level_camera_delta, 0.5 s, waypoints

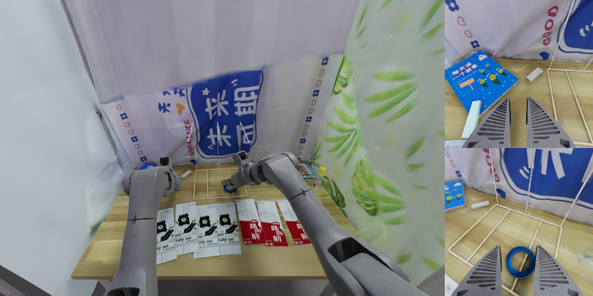R 36 594 642, -36 71 61, 86 -1 51, 70. L -226 585 607, -13 70 70, 98 0 18, 34. Base. Camera 650, 0 54 84, 100 0 0

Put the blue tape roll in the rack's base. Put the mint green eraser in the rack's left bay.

R449515496500492502486 L436489451505495501511 B500500500
